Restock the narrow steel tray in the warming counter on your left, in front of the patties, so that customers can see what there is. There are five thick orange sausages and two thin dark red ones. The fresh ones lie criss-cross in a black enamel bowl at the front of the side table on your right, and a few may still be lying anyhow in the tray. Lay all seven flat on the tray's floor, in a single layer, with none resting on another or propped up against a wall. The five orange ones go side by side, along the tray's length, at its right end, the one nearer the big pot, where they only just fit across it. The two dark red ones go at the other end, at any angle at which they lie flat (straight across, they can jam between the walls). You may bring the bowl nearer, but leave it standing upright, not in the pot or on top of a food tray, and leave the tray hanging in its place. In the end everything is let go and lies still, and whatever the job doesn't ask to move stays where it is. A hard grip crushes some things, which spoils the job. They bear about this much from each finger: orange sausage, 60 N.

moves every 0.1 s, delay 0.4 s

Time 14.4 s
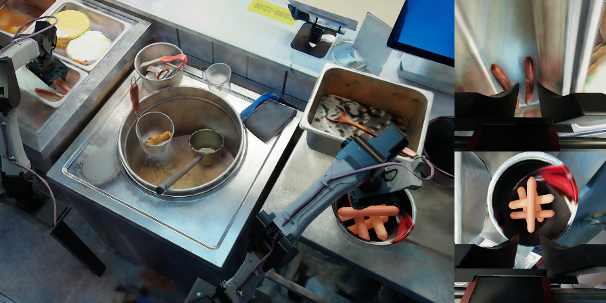C560 R589740360543590505505503400050 L352796494470591529559494580042

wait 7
L500498501501500500460
L500498501501500500460
L500497501501500500480
L500497501501500500484
L500497501501500500485
L500497501500500500486
L498485501
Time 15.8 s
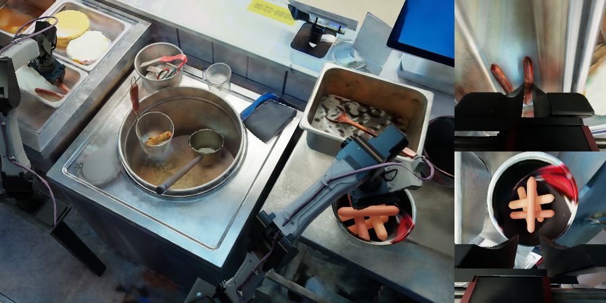C560 R589740360543590505505503400050 L352796494470591529559494580016

L495472502500502501490
L483471511501514503490
L471473521503526505490
L459484522500536506490
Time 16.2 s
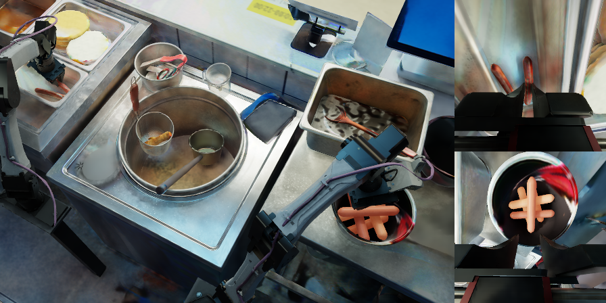C560 R589740360543590505505503400050 L352795493470591528559495580015

L453492520497543508490
L454497521495547508490
L456503521494550509490
L457510521493551509490
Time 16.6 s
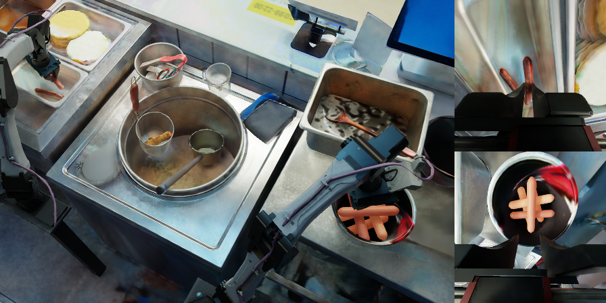C560 R589740360543590505505503400050 L345789496472590533573497568015

L457514520492551508490
L465515517493545507490
L473517515495540505490
L485523512496528502490
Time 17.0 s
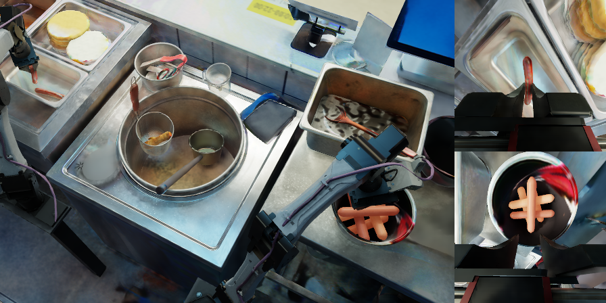C560 R589740360543590505505503400049 L328784502479589541595507532015

L492528510498517500490
L496533507498509498490
L497536504498505497490
L499536498496503496490
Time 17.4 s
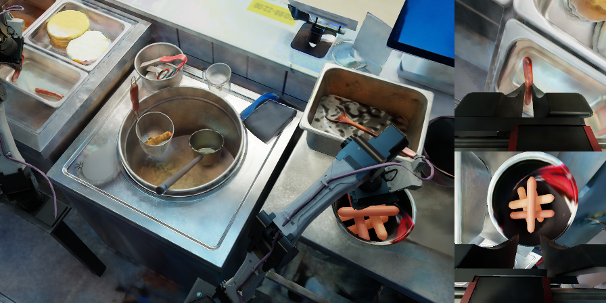C560 R589740360543590505505503400049 L317786506489590542599515494015

L500533495495502496490
L501526496495501496490
L500522498496501496490
L500522498496501496490
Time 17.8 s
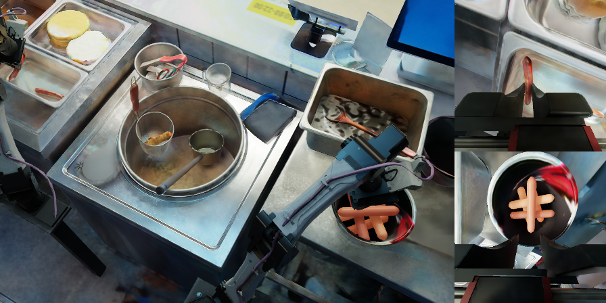C560 R589740360543590505505503400049 L316790508490589545598518488015

L500522498496501496490
L500517499497501497490
L500508500
L500502501
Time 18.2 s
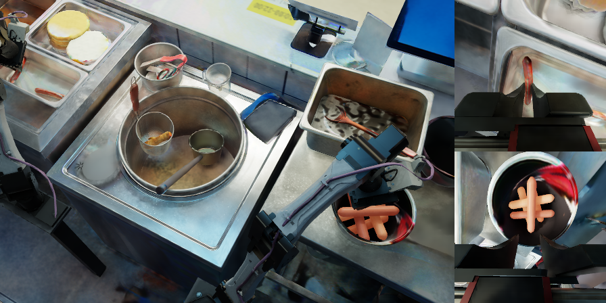C560 R589740360543590505505503400049 L316792508491589544598517487015

L500502501
L501502501
L501502501
L500502501
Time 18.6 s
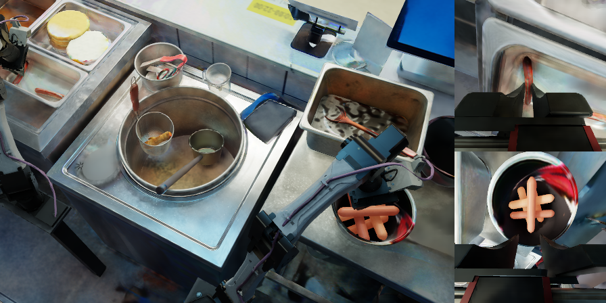C560 R589740360543590505505503400049 L316796507493591542598514486015

L500502501
L501502500
L501502499
L501502499
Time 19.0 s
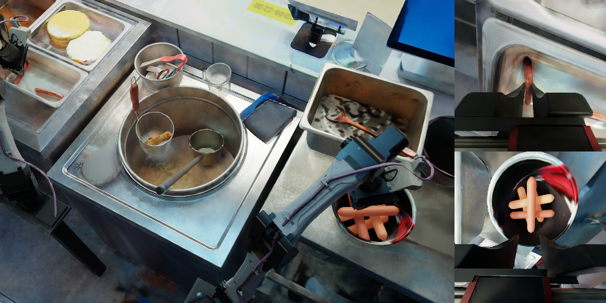C560 R589740360543590505505503400049 L316796507493591542598514485015

L500502499
L501502499
L501502499
L501502499
L501502499
L500502499
hold
L501502499
L500500499500500500515
L500499499500500500515
L500498499500500500512
L502499498
L503488498
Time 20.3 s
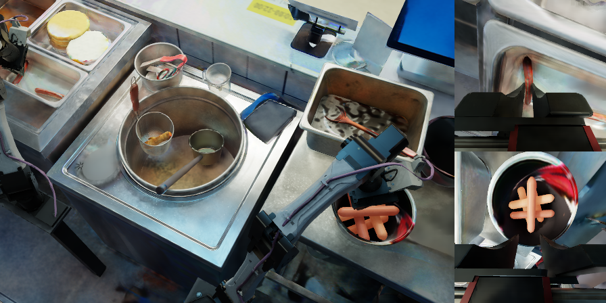C560 R589740360543590505505503400049 L316796507493590542598514485017

L505478498
L505464500
L502451507504500501500
L505447506507489501500
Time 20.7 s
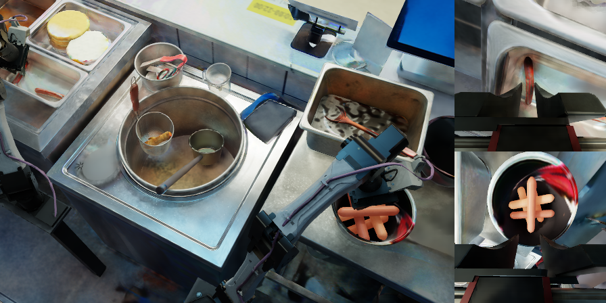C560 R589740360543590505505503400049 L315796507493591542598514486028

L511452502508479501500
L521460490507467500506
L527458483508460501506
L529458478509455501505
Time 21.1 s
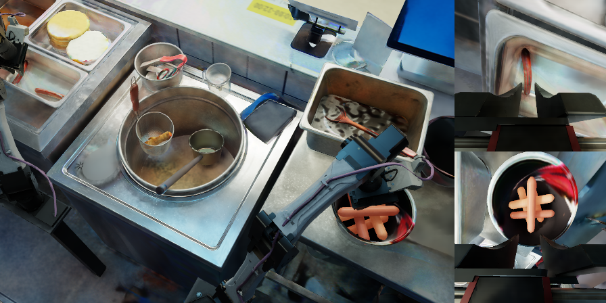C560 R589740360543590505505503400049 L316789505495592538598511486028

L526461479510452502500
L523467479510450502500
L522471477510449502500
L522472476509449502500
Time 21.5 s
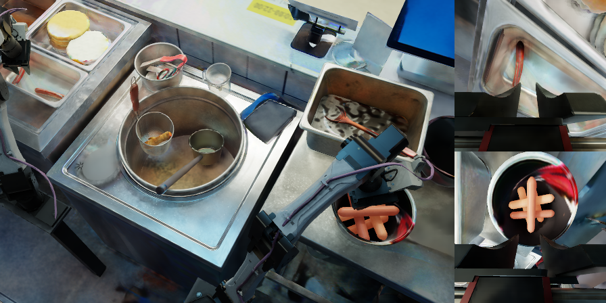C560 R589740360543590505505503400049 L326787499486593533598508517035

L522471478510449503500
L521471481512450503506
L520472482513451504506
L514473487513459504500
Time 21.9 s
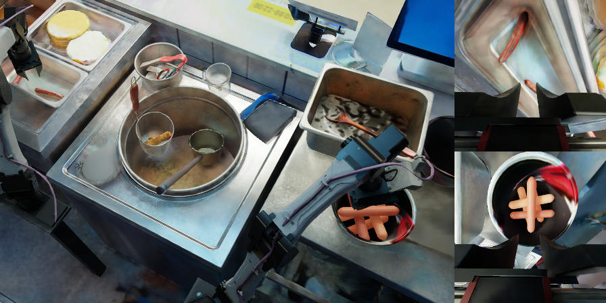C560 R589740360543590505505503400049 L336785491473594522581509558035

L509473492513467504500
L501474497511478505500
L497475499509487505500
L495475501509493505500
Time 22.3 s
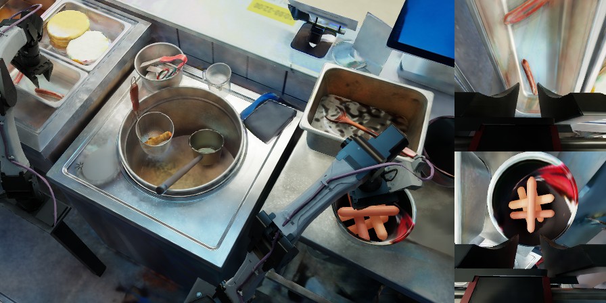C560 R589740360543590505505503400049 L346784484465593508545509589041

L495475502508496505500
L495475500507498505500
L495475500507498505500
L496478500506499505500
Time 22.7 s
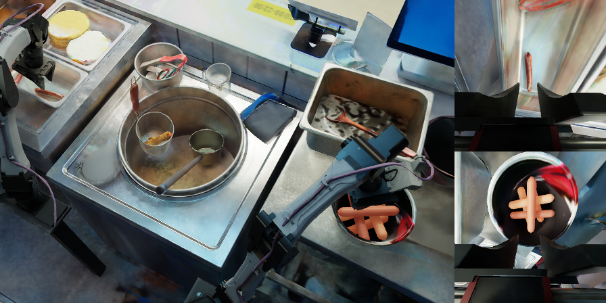C560 R589740360543590505505503400049 L347784483464593506532507594041

L498485500504500503500
L499494500
hold
hold
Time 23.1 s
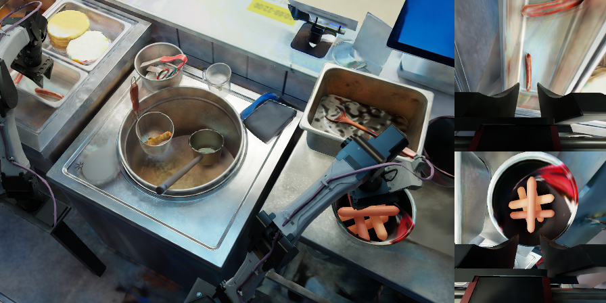C560 R589740360543590505505503400049 L346778484460591511530502595041

hold
hold
L499514501496500501500
L497527501492500502500
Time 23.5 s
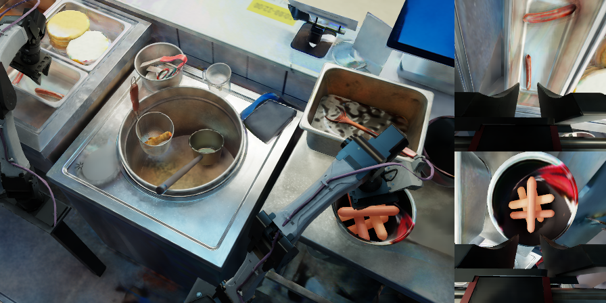C560 R589740360543590505505503400049 L346777484459591511530502595041

L496535501492500503500
L497540501492500502500
L498536499495500501500
L498536497496500501500
L498536495495500501500
L498536494495500501500
L499529495495500500500
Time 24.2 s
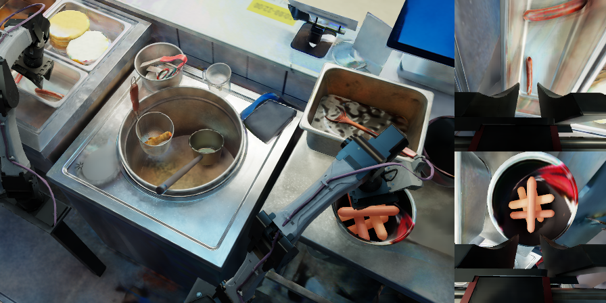C560 R589740360543590505505503400049 L345785484457590507530507595041

L499522495495500500500
L499517496496500500500
L499516497496500500500
L499516497496500500500
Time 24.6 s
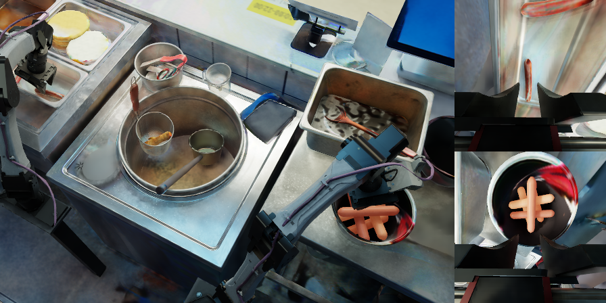C560 R589740360543590505505503400049 L345791483457590506530508595041

L499515497497500500500
L499513497
L499508497
L499503499
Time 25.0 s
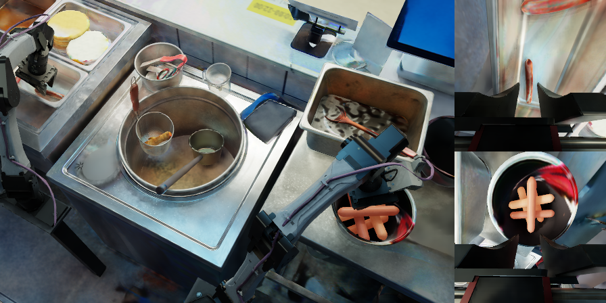C560 R589740360543590505505503400049 L345792483457590505530508595041

hold
hold
hold
R510509499499501503500 L500500500499500500460
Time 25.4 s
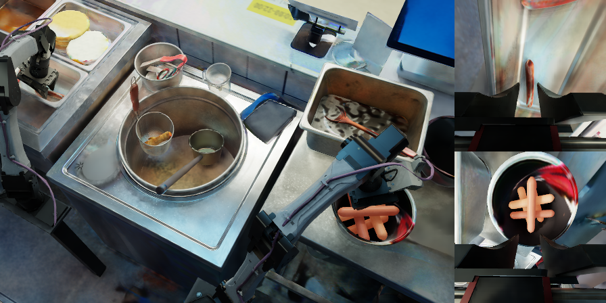C560 R589740360543590505505503400049 L345795482457590504530510595041

R520518499498502506500 L500499500499500500460
R520525499498502508500 L500499501500500500481
R513527500497501507500 L500498502500500500488
R504522501498499504500 L500498501500500500488
R500520501 L500497502500500500488
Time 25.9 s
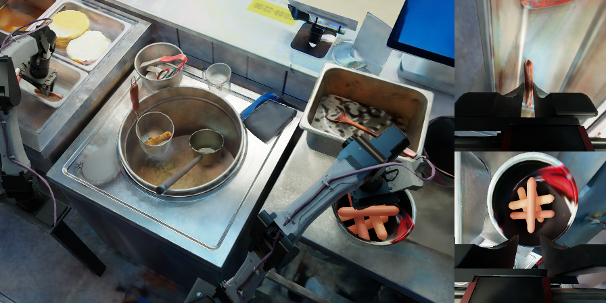C560 R591742359541591504504503400049 L345795482457590503530511595013

R499524500499498502500 L499483504
R496519497 L497470505501501500490
R496511497 L492471514504514499490
R495507496 L488478520505527498490
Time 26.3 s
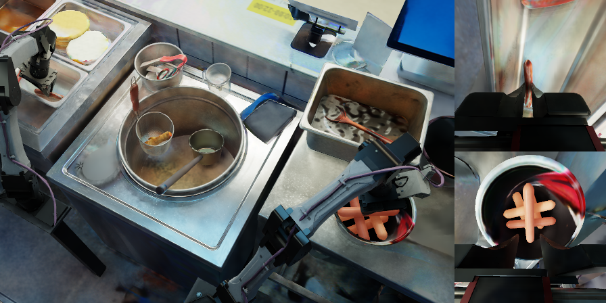C560 R596752360534594501501500400049 L345796482457590503530511595012

R495499496502499498500 L482483520503538497490
R496495496 L480484516501544497490
R497495497 L481485514500548496490
R497495497 L483485513499550496490
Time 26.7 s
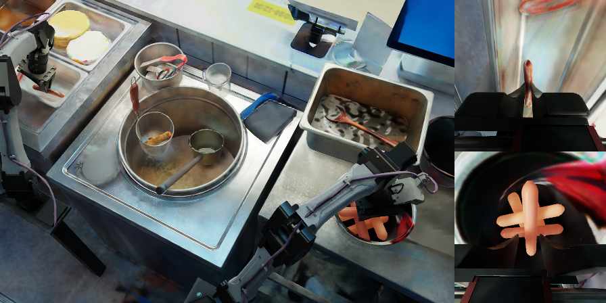C560 R595762360532595500502499400049 L343791486457590508539511592012

R497495497 L485486514500551496490
R497495497 L485486518501552496490
R498495497 L486486522503553495490
R499495498 L486487528505553495490
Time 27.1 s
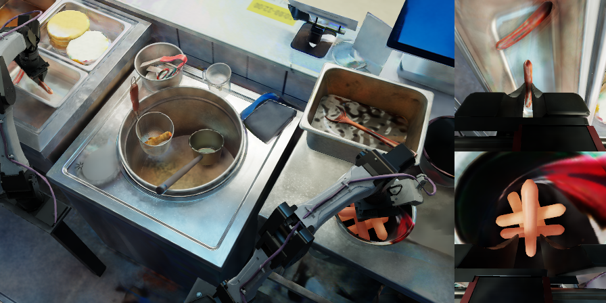C560 R595762360532595500502500400049 L335791493467591524572508568012

R500495499 L489493526504551495490
R500496500 L492497523504549495490
R500498500 L497503517504538495490
L497507513504526496490
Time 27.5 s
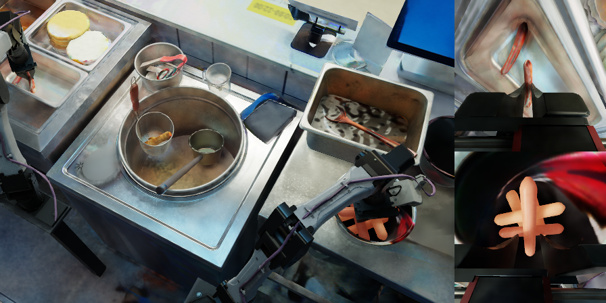C560 R594762359532595500503499400049 L327789499484592535596506528012

L499511508504516497490
L499515506503509498490
L499510503503505498490
L503507498501503497490
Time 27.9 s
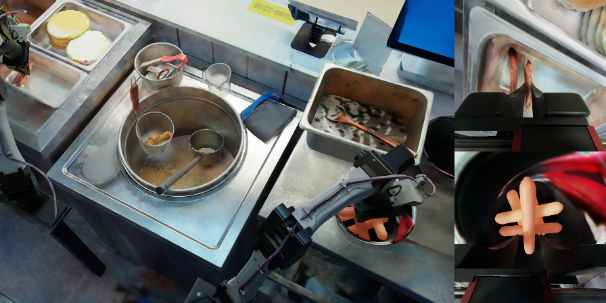C560 R594761359533594501503500400049 L324792504503592538600501491012

L505504497500503496490
L504502498501502496490
L504502498501502496490
L505502498501502496490
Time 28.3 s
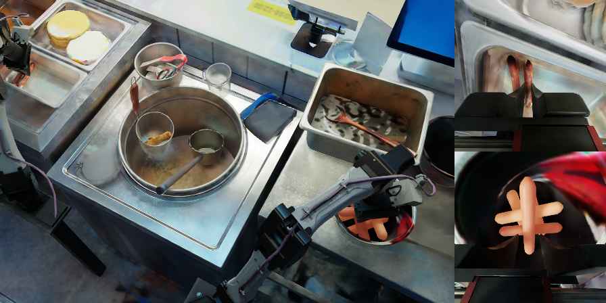C560 R594761359533594501503500400049 L323795506504592540599503485012

L504500498500501497490
L504500498
L503500498
L503499498
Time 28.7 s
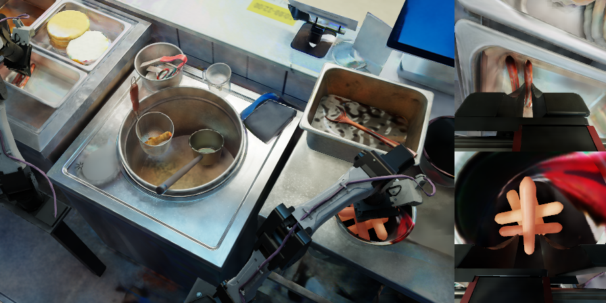C560 R594761359533594501503500400049 L323795506505591540599502484012

L503499498
L502499499
L502499499
L502499499
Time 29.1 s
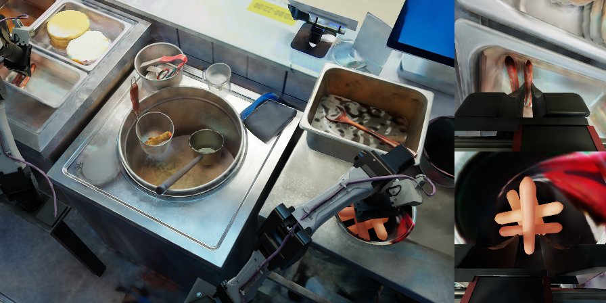C560 R594761359533594501503500400049 L323796506507591540599500483012

L501499499
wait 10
R500500500500500500460 L499499500500500500518
R500499500500500499460 L500499499500500500518
R500499500500500500469 L500499500500500500514
R500499500499500500480 L499496503
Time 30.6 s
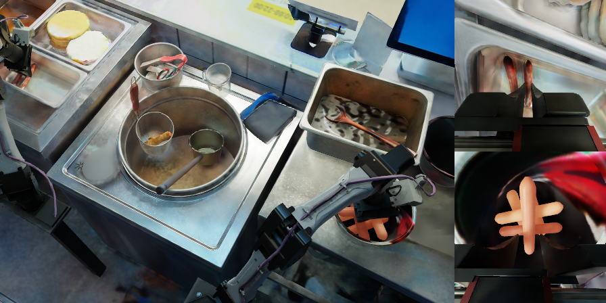C560 R594761359533594501503500400049 L324796506508591540599499483012

R500498500500500500481 L499485504
R500498500500500500481 L499474504
R500477501 L498460507503500501500
R500457501500500499490 L496449513506500502500
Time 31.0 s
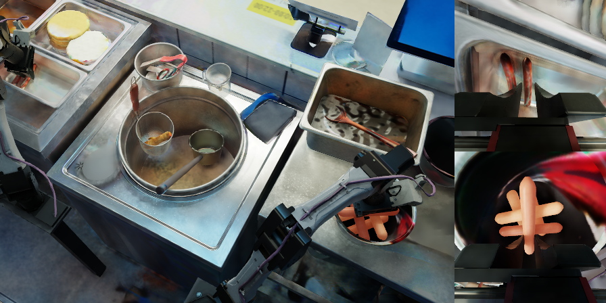C560 R594761359533594501503500400020 L324796504508592538599498483029

R507435507508500487490 L503436508506500500500
R509432510513500479490 L510427502505501499500
R483444515514495485490 L528430490503502494505
R461445520517490489490 L544438482503503490505
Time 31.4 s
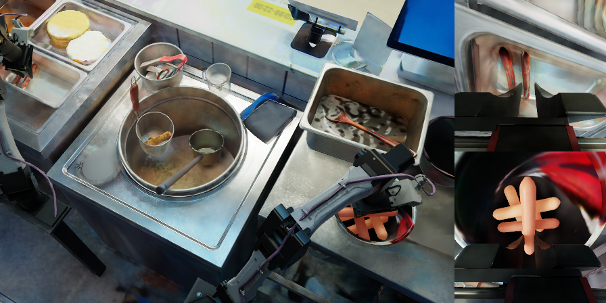C560 R592752358532595501503500400020 L325789502509593534599496483029

R436462530517484498490 L560448472500504486505
R422485538516480508490 L567449469500505484500
R418503542513478514490 L568451465499504483500
R419510544513477517490 L568456462497504482500
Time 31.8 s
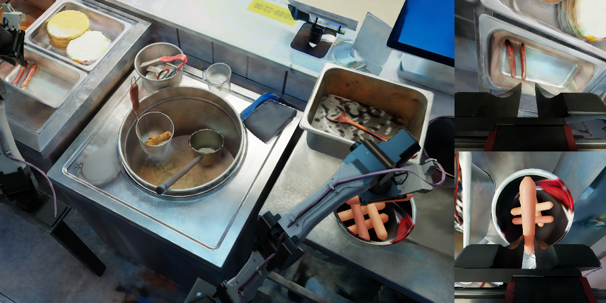C560 R591733360548587513506512401020 L330770495514595530598491483033

R417507543513477517490 L567459461498504482500
R414503541514478516490 L568460461499504481500
R413500540514478516490 L569459459499504480506
R412500538514478517490 L570459458499504479506
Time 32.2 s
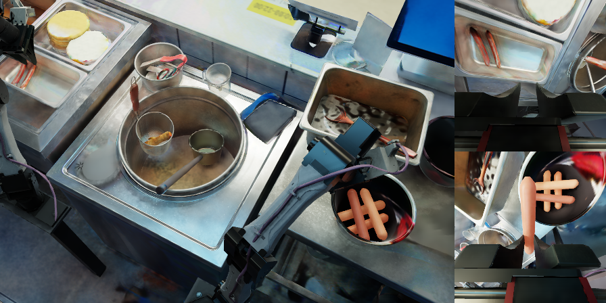C560 R565729370536587535526526407020 L351755483529593524595477478035

R412502537512479518490 L571462457497504478505
R411503535511479519490 L573465456493504478500
R411503534510478519490 L575469457489504479500
R411502531510478519490 L576473456485503481500
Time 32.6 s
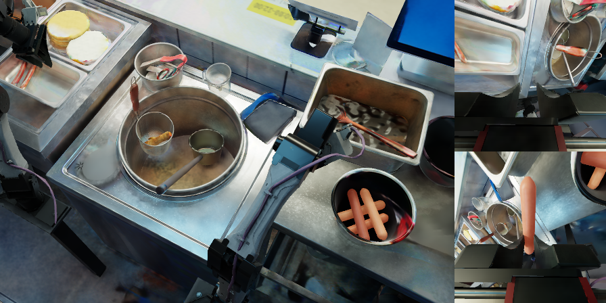C560 R539729382514584553543543421020 L371743469545587521588461474041

R410502530510478519490 L576477457483503482500
R409502527509478519490 L576478458484502483500
R410501526507478518490 L577480459486502482506
R410503525506478518490 L577481457486501482506
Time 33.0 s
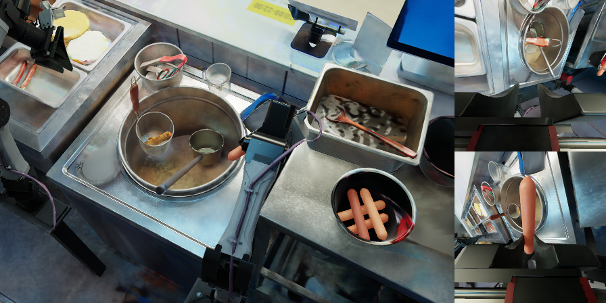C560 R512730394488576564553560439020 L395734455561579511578444472042

R412509528504477517490 L575482454484501483505
R413518527501477517490 L574483453483501484500
R427520521499480514490 L568488457483501486500
R440517514498483512490 L561493461483501488500
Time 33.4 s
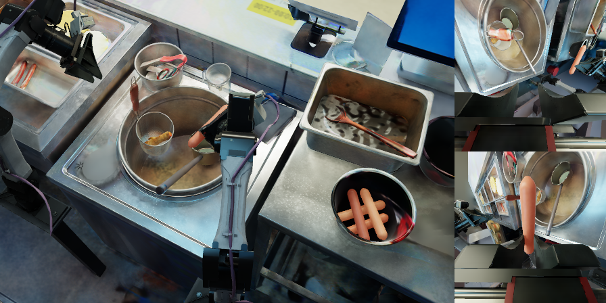C560 R484727405462560570555576465020 L420730444573568501565430472048

R463513507497489508490 L547501470485499494500
R478510503497493505490 L536506477488499498500
R487508501497496503490 L521505488492498500500
R489507501498496502490 L511504497496497501500
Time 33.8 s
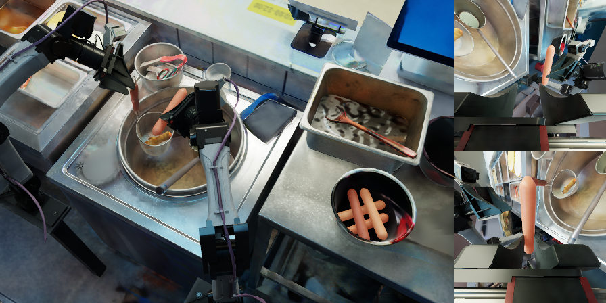C560 R461729413441549564549585481020 L445727431584553492550417476049

R489507501498496502490 L505505502498497502500
R489507501498496502490 L505503503
R491507501498497501490 L505503502
R494505501 L505503502
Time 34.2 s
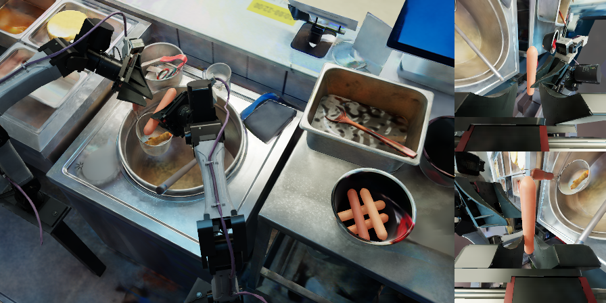C560 R458730414438548562547586481021 L453728425585551487549414484049

R498501501 L504502501
L503502502
R500498500 L503502502
L502502502
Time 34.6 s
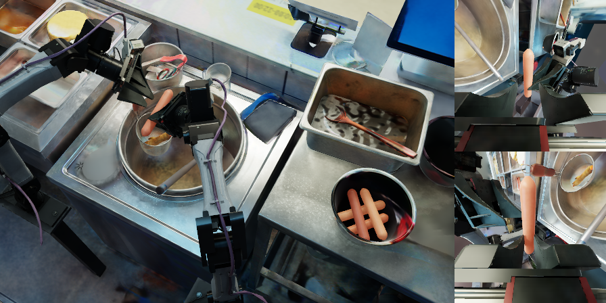C560 R456732414436549559547586480021 L453728425585551488549414485049

hold
L500498500
L500498500
L500498500
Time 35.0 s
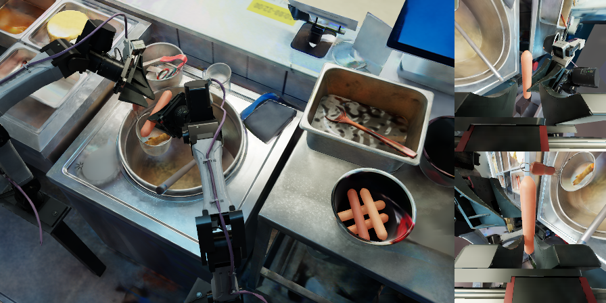C560 R455732414436549559547586480021 L454729425585552488550415485049

L500498500
hold
L500498500
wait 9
L506505497500502499500
L513511494500503499500
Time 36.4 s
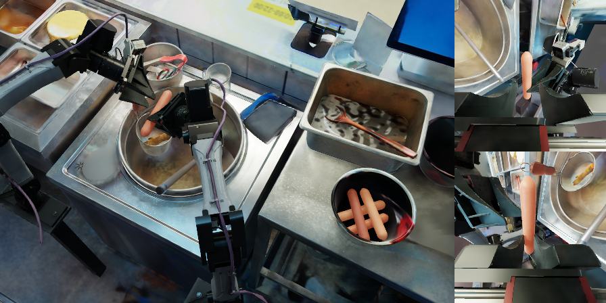C560 R455732414436549559547586481021 L454729426585551488550415485049

L516517491499504500500
L515523490497504503500
L508522493496502504500
L503518496496500504500
L499513498497499503500
L499512499497499503500
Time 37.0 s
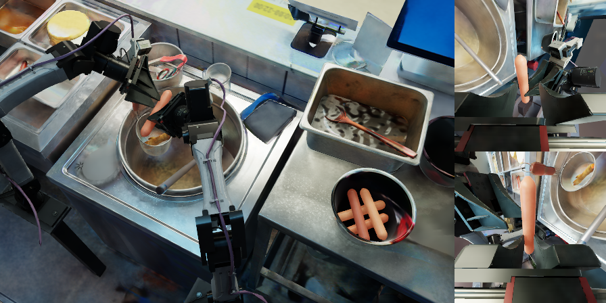C560 R455732414436548559547586481021 L459729424586549486546413480049

L499512498497499503500
L498512498497499503500
L499510499498499502500
L499506500
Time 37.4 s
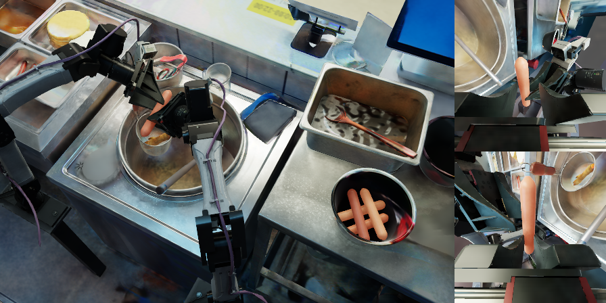C560 R455732414436548559547586481021 L460731423586549485546414480049

hold
hold
hold
L499498499
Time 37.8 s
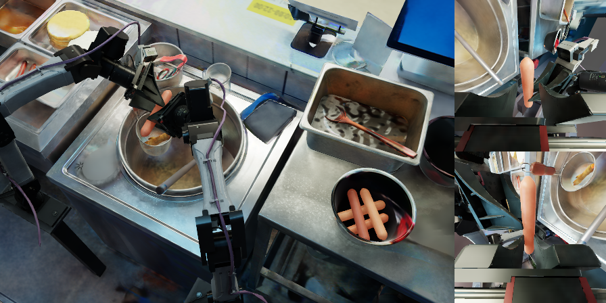C560 R455732414436548559547586481021 L460734423585551484548414483049

L499498499
L499498499
L499497499
L499497499
L499497499
L499497499
L499497499
L500497499
